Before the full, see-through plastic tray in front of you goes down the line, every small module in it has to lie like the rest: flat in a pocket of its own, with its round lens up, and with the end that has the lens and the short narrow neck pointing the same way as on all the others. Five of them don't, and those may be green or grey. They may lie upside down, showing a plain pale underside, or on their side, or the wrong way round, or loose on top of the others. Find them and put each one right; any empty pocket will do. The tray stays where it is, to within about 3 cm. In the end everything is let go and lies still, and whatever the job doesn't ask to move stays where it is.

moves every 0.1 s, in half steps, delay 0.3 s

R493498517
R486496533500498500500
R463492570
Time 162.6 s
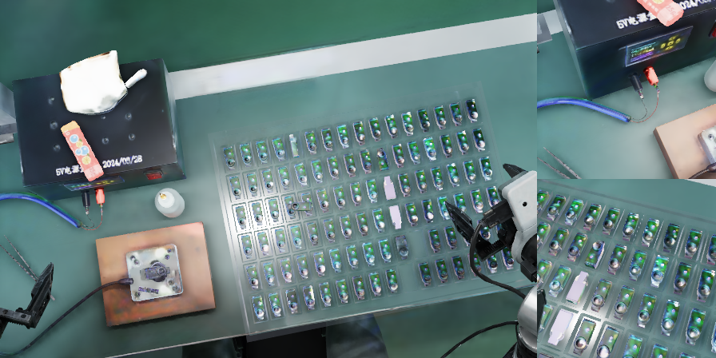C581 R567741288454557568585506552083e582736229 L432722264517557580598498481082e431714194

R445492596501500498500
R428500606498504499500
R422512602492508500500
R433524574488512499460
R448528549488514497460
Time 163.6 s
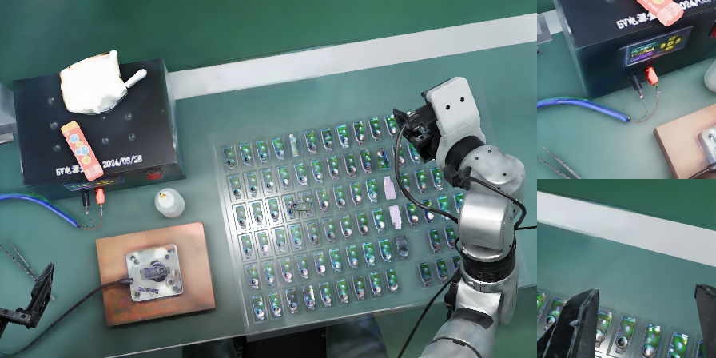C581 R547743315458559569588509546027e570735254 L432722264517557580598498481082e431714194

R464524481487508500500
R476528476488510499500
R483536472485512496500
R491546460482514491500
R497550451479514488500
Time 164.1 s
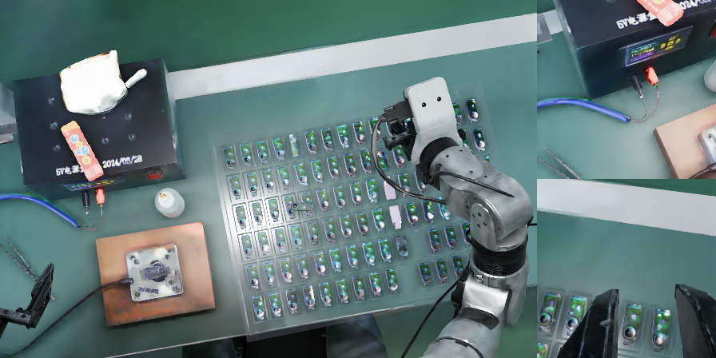C581 R544750314468567567593508536021e571734253 L432722264517557580598498481082e431714194

R505548447479514486500
R510540451481514486500e533492474
R505524470490506491500e533486480
R496510491
R483500501
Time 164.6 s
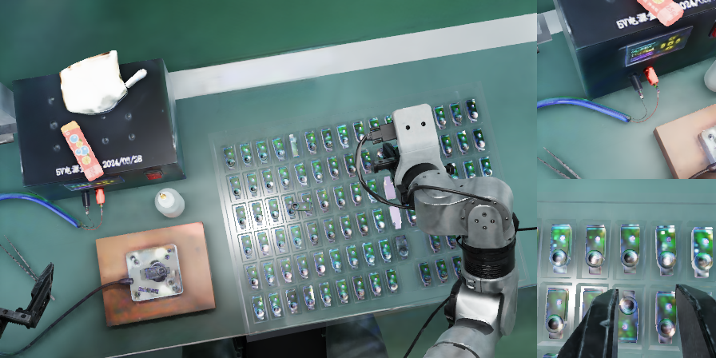C581 R546762304484580558598503522021e570738250 L432722264517557580598498481082e431714194

R494494507
R494492505
R494492505
R494492505
R494492505
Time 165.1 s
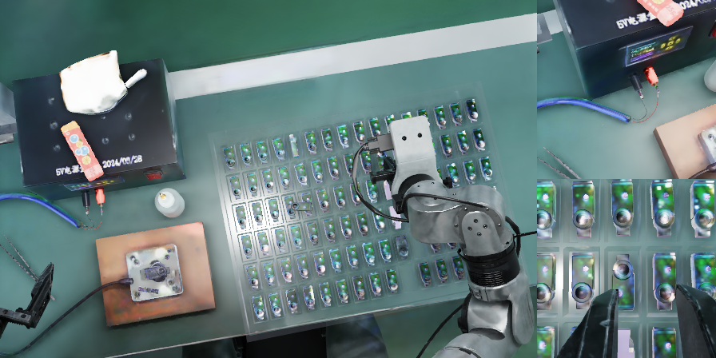C581 R546765301489583555598500520021e574737247 L432722264517557580598498481082e431714194

R494492505
R497494503
R499496504
hold
hold
hold
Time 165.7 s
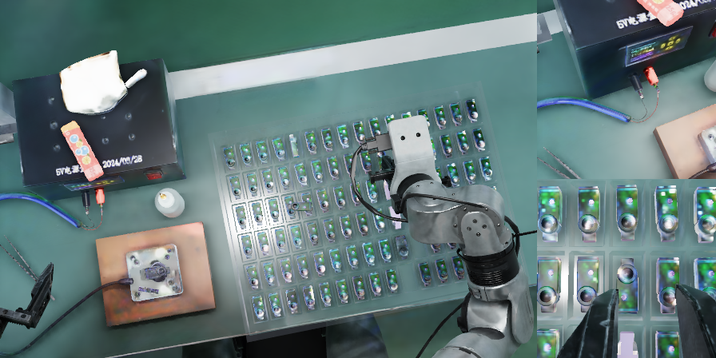C581 R546765301488582556598501520021e574737247 L432722264517557580598498481082e431714194

hold
R498508499
R496516501
R494522500
R496526501e507500492
R496526501e511496491
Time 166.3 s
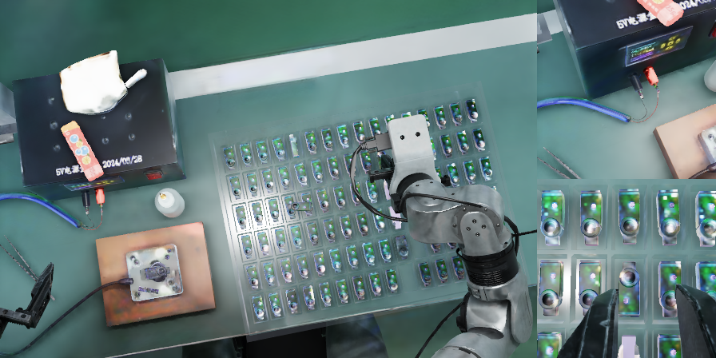C581 R545765302487581557598501521021e573737247 L432722264517557580598498481082e431714194

R496526501500500500500
R494524500
R498522499
R498520499
R501518498
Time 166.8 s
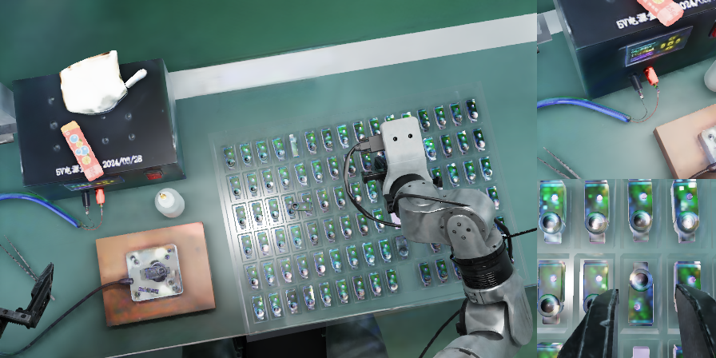C581 R544770302487582556598502520021e573738246 L432722264517557580598498481082e431714194

R501514498
R501510498
R501506498
R501506498
R501504498
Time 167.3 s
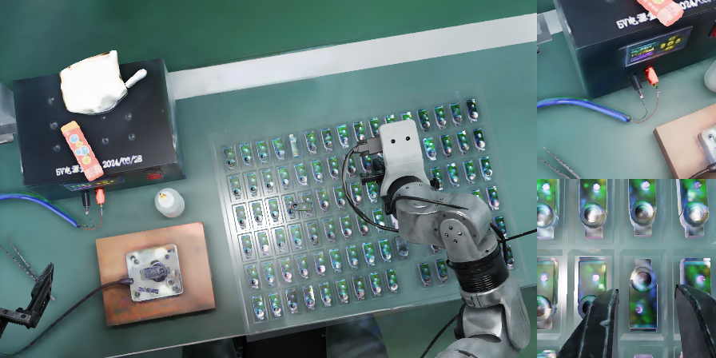C581 R544773302487581557598502520021e573739245 L432722264517557580598498481082e431714194

hold
hold
hold
hold
hold
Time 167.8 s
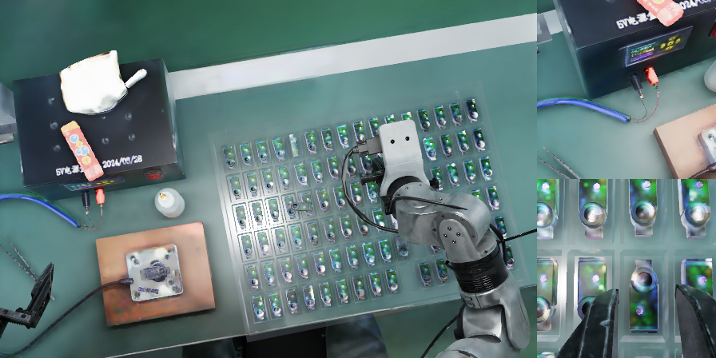C581 R544774302487582556598502520021e573739245 L432722264517557580598498481082e431714194

hold
R500504500
R500506500502500501500
R499506502
R499504502
R499504502
R500504500
R501504498500502500480
R501504498500502500480
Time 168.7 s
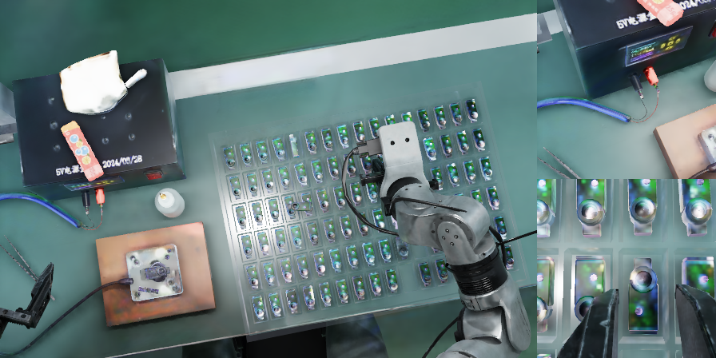C581 R544775302487581557598502520021e573740244 L432722264517557580598498481082e431714194

R495504496498500501490
R495504496498498499490
R495504496498498501490
R495504496
R497504497
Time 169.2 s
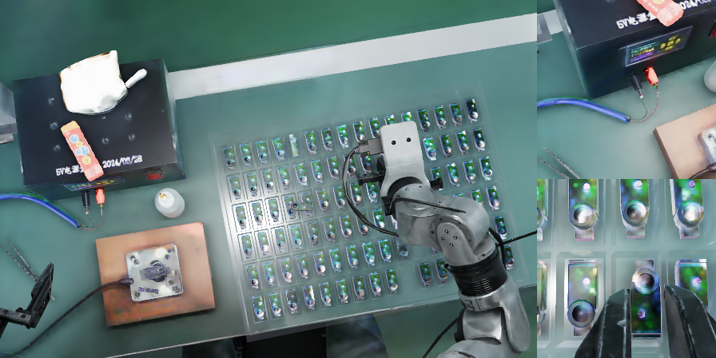C581 R544775303488580558598501519012e573740244 L432722264517557580598498481082e431714194

R497502497
R497502497
R497502497
R497502497
R497502497
R497502497
R497502497
R497502497
R497496497
R497492497
R497478497
R502464501
R489450524519496506490
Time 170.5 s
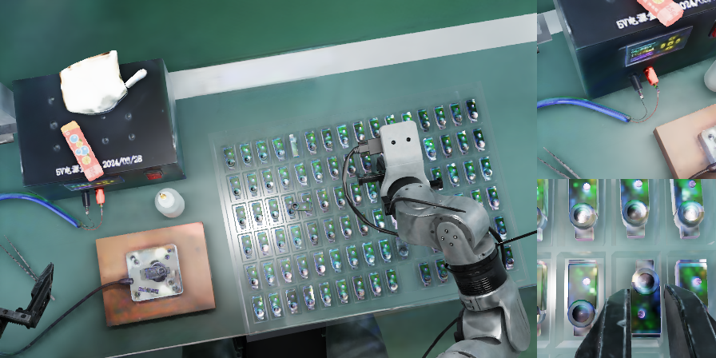C581 R544775302488581558598501519012e573740244 L432722264517557580598498481082e431714194

R476446545538492513490
R461438570556484508490
R453432582565480500490
R441426587568470488490
R437420588570466481490
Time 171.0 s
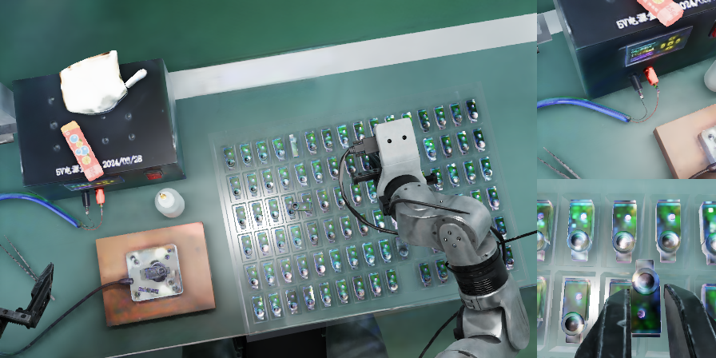C581 R539768306478572566596506527012e573739246 L432722264517557580598498481082e431714194

R434418585565458471490
R433418579561454463490
R430418567550448458490
R429420557543444454490
R428424540533442451490
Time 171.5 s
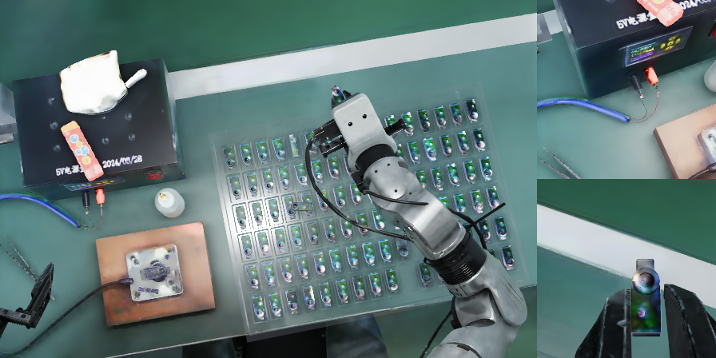C581 R522753324460542582583477552012e570734253 L432722264517557580598498481082e431714194

R430428527527442450490
R431434507517440449490
R433440495511440447490
R437450473502440449490
R439460459498440449490
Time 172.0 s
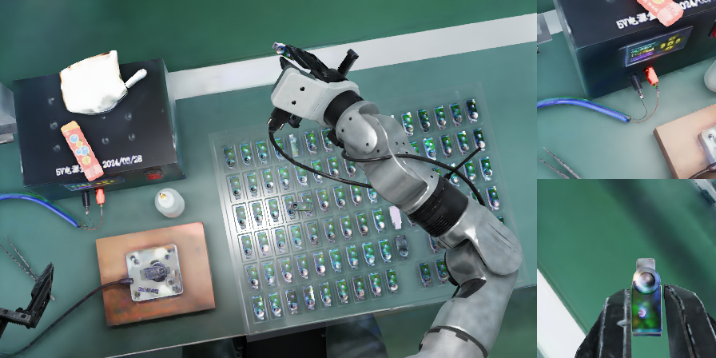C581 R503738331437543565537443573012e563719266 L432722264517557580598498481082e431714194

R446478434491436454490
R453488418488436455490
R472506402485436460490
R481516392482436461490e476492503
R504532387480436467490e496508501
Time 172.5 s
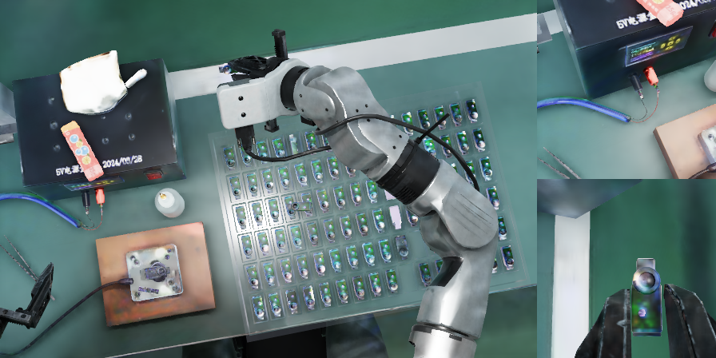C581 R489732318434570527475446580012e553706273 L432722264517557580598498481082e431714194

R515536386483438474490
R541544393483440480490
R552552392482442484490
R568552403482444489490
R576550410486444492490
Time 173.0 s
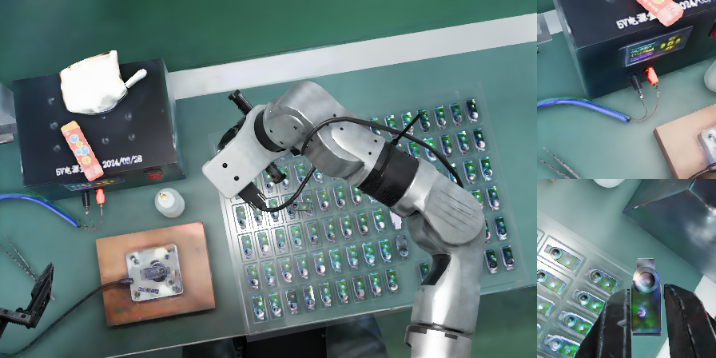C581 R490742294451586488431470566012e551706273 L432722264517557580598498481082e431714194

R587546423487446494490
R592546429488446497490e548504479
R598540441488450497490e546496478
R605540445488450497490
R610534453488452499490
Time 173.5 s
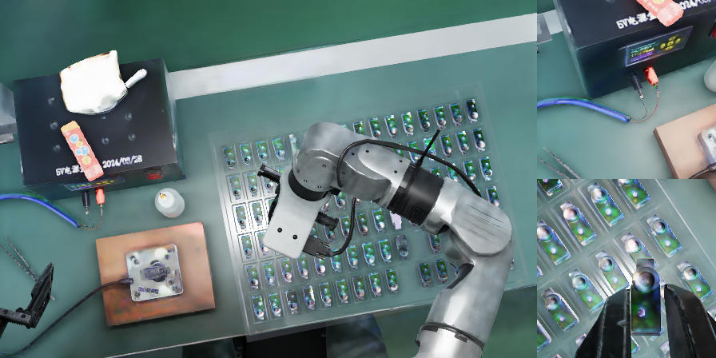C581 R511757272475586456406489533012e562713269 L432722264517557580598498481082e431714194

R616530465492454500490
R622524481495456496490
R624520488495458494490e520476489
R609512496496464493490
R594508498496472493490
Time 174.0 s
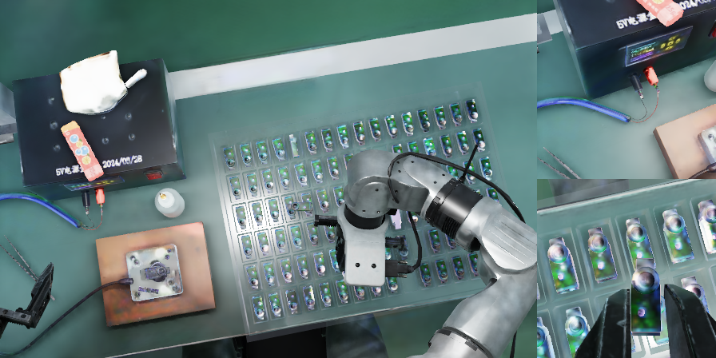C581 R536766261497581442400495499012e570714264 L432722264517557580598498481082e431714194

R554508501499486496490
R526508505
R507504506
R500502506e494490505
R498498506e494490505
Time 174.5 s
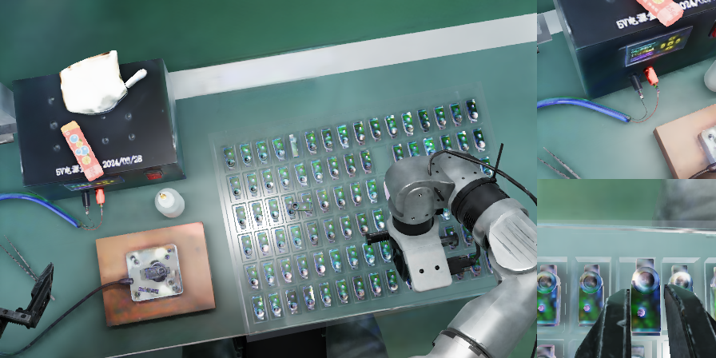C581 R553769259513580441402500479012e572712263 L432722264517557580598498481082e431714194

R501498504
R501500502
R501498504
R498498506
R499498504
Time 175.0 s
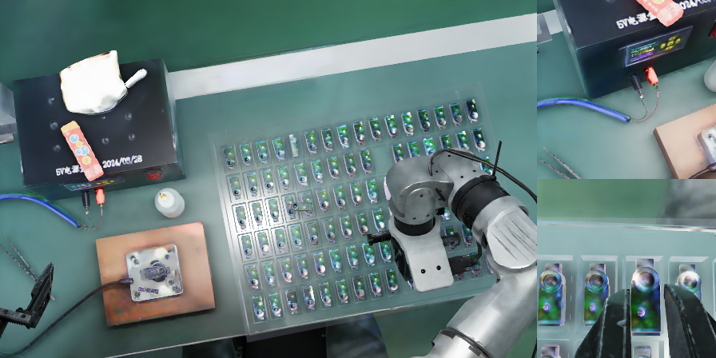C581 R553769260513580441402501479012e572711264 L432722264517557580598498481082e431714194

R499498504
hold
hold
hold
hold
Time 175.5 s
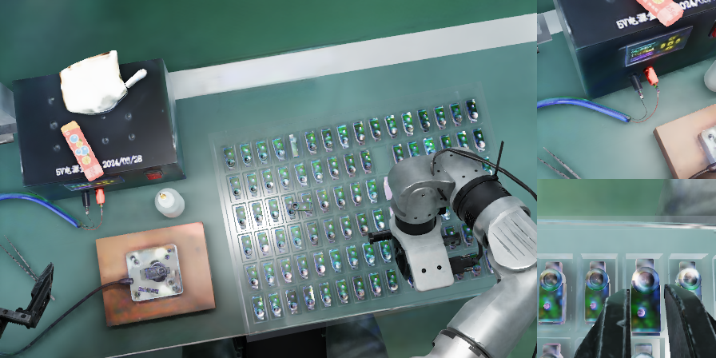C581 R553769260512580442402500480012e572711264 L432722264517557580598498481082e431714194

R501510498
R502520494499500498490
R502526492
R500524494
R501518498e487500509
R501514498e486494511
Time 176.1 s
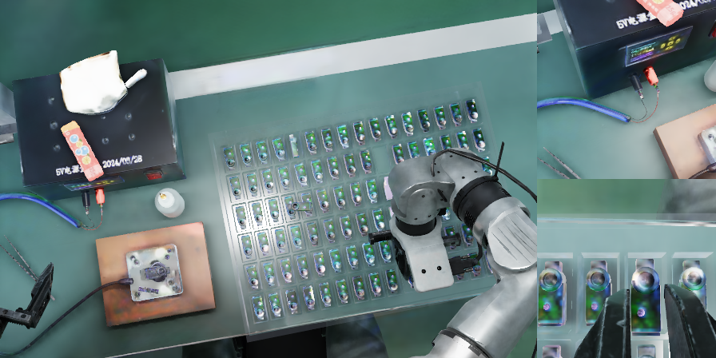C581 R553771259513580441402501480012e572712264 L432722264517557580598498481082e431714194

R506510495
R505510491
R501508496
R501508496
R501506496
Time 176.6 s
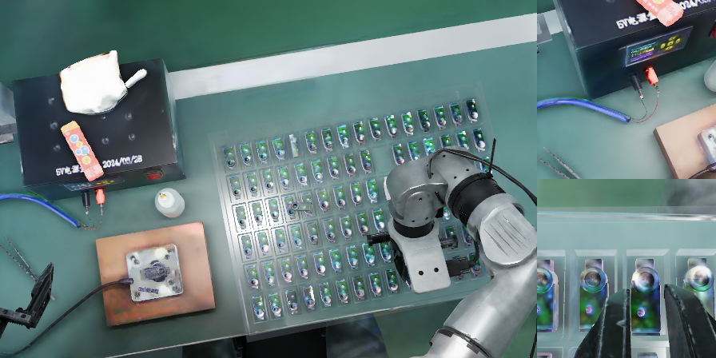C581 R553774259512580442402501480012e570712265 L432722264517557580598498481082e431714194

R499504496
R499502496
R499502496
R499502496
hold
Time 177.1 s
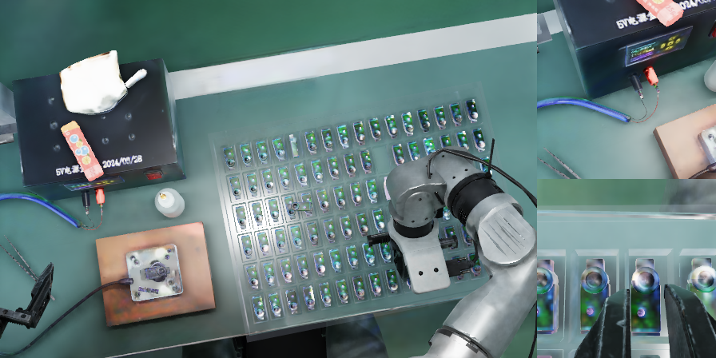C581 R553775259513580441402501480012e570713265 L432722264517557580598498481082e431714194

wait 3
R500500500498500499514
R500500500498500499509
R500500500500502500506
hold
R499494502
R499490502
R488472511506502500500e498462506
R477456522515504500500e498446506
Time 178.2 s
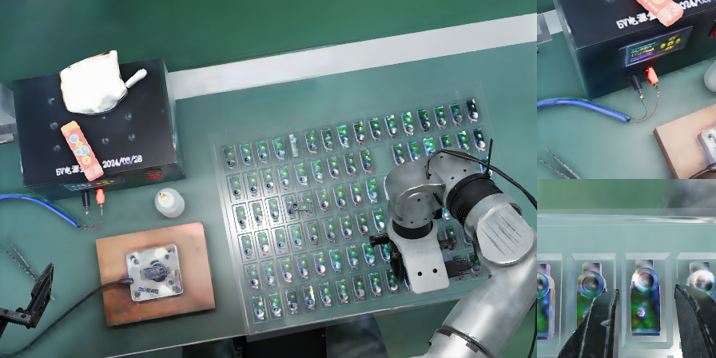C581 R553775259513580441402501480021e570711265 L432722264517557580598498481082e431714194

R449466554527508500500
R423486578535510502500
R403500603543506504500
R399502617550506506500
R404500622552504509500
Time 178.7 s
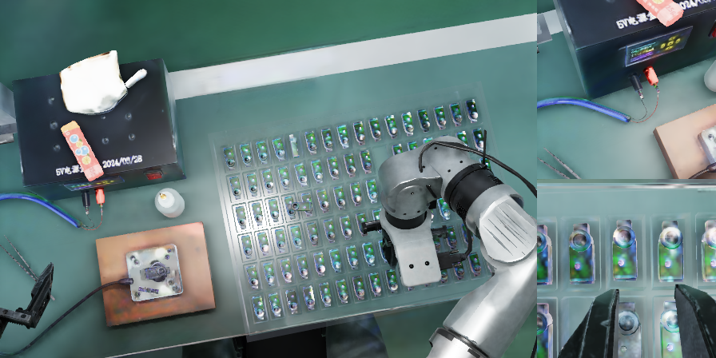C581 R546769267512587453402504482021e566706267 L432722264517557580598498481082e431714194

R405496625555502512500
R405492625556498514500
R408488623558494515500
R425490601552492515500
R444494579546492513500
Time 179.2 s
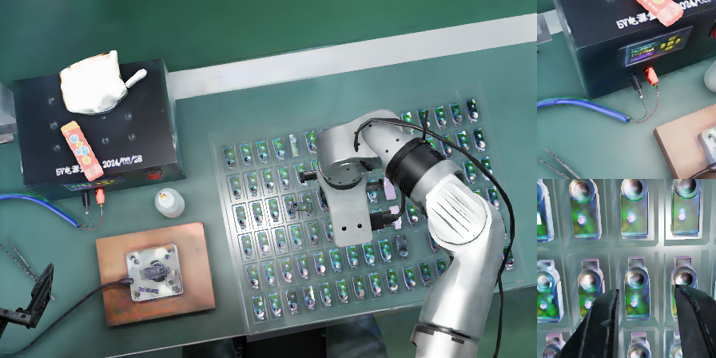C581 R526770288506598482401503484021e554707272 L432722264517557580598498481082e431714194

R471498548531496509500
R481500524517498505500
R491500510506498502500
R496498507
R494496505
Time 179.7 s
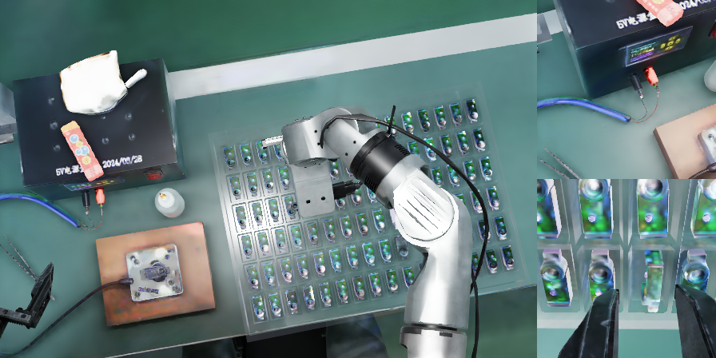C581 R513770305497599512402500479021e546707274 L432722264517557580598498481082e431714194

R496494505
R496494505
R496494505
R496494505
R496494505
R497496503
hold
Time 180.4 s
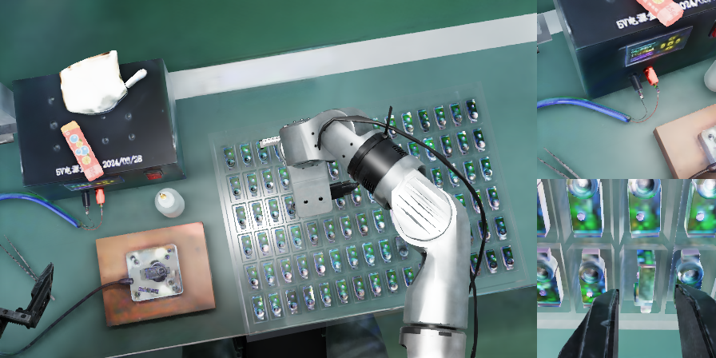C581 R513771305497599513402500479021e546708274 L432722264517557580598498481082e431714194

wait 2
R501504502
R500510506502500501500
R502514509
R504520507502500499500
R508522502
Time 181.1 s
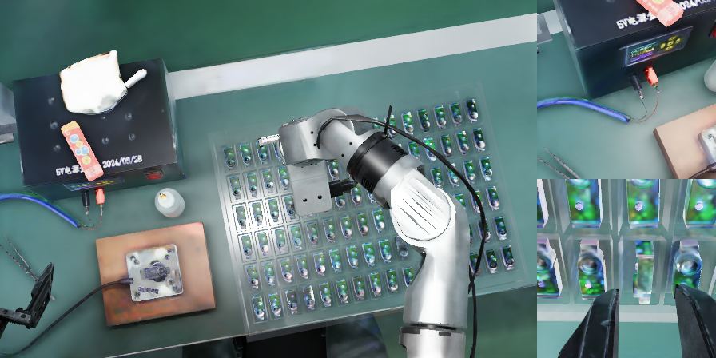C581 R512770306496599514402500478021e545708274 L432722264517557580598498481082e431714194

R508520500
R506516500
R504514499
R504510499
R504508499
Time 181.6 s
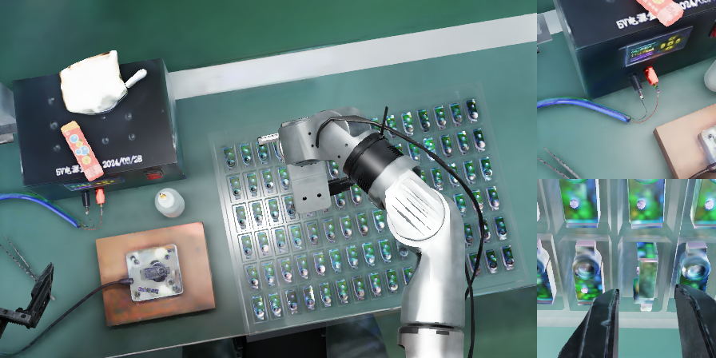C581 R512773307496599516402500478021e544709274 L432722264517557580598498481082e431714194

R505506497499500498480
R505506497499500498480
R505506497498500499492
R504504499500502500493
R504504499500500500493
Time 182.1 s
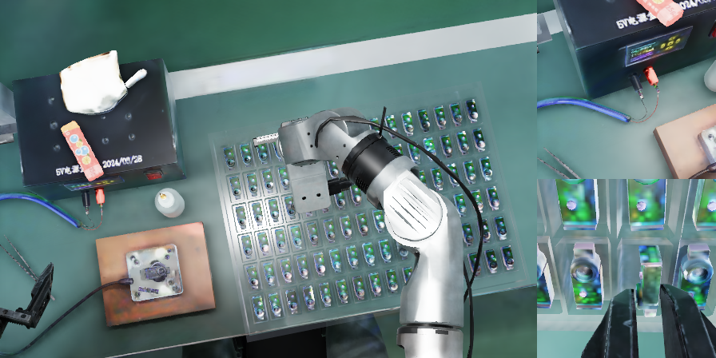C581 R512774307497599516402500478008e544709274 L432722264517557580598498481082e431714194

R504504499
R502504499
R504504499
R504504499
R502504499
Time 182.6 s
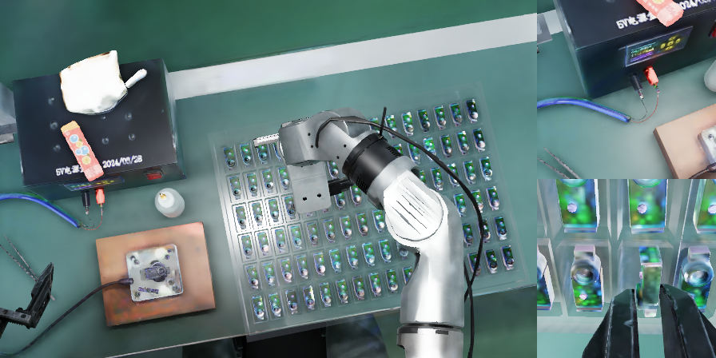C581 R512774307496599516402500478008e544709274 L432722264517557580598498481082e431714194

hold
hold
R502502499
hold
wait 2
R502504499
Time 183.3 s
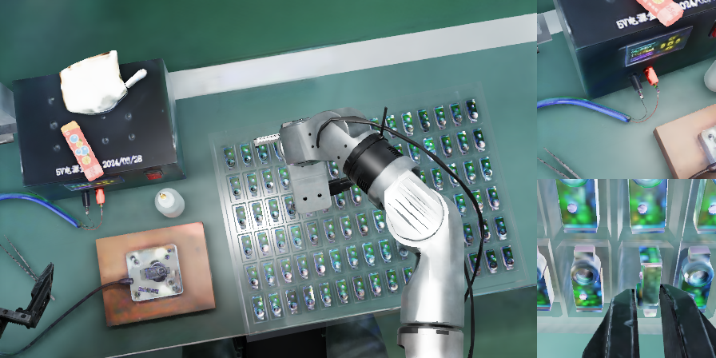C581 R512774307496599516403499478008e544709274 L432722264517557580598498481082e431714194

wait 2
R502498499 L501500502503506503500
R502492499 L504500507507512504500
R501478498 L521502527524528511500
R502466499 L542502543539540516500
R488456499488520513493 L568504559548546520500
R477450502480540527493 L585502566551548525500
R467448505471562542494 L599504566547546532467
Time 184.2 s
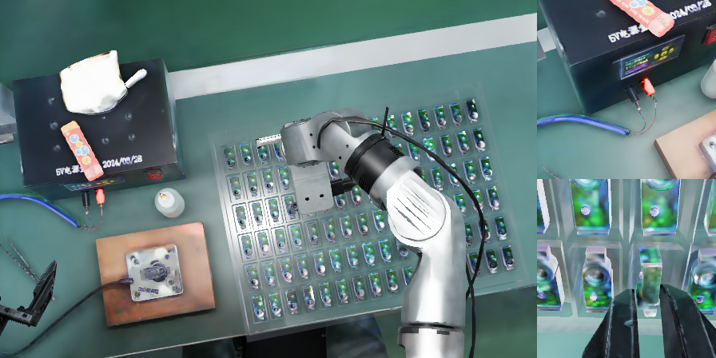C581 R514773307498599515402501478008e545709274 L435722267526548584595503469082e431716194

R459448505470570547494 L604508564544544536467
R462446508468578547494 L610512557536542542479
R460444509467578549494 L612516551529540544495
R460444507461576549494 L609520540518538547500
R459444505456574550494 L603526532510536545500
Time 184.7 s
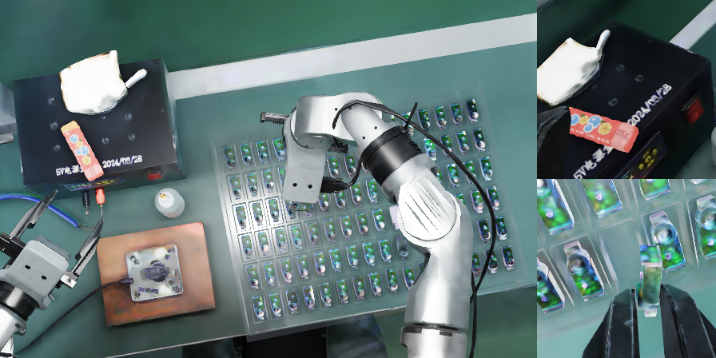C581 R511766307480598501404481522008e548709273 L454722282546527585576538447050e431722200

R462446501450570550494 L589532522500530544500
R466446501446568549494 L579538515495526540500e497466574
R465450492440560549494 L571548508484524541500
R467450491435558550494e514524494 L565554504479524542500
R469452485432552549494e512528493 L564562502471530548500
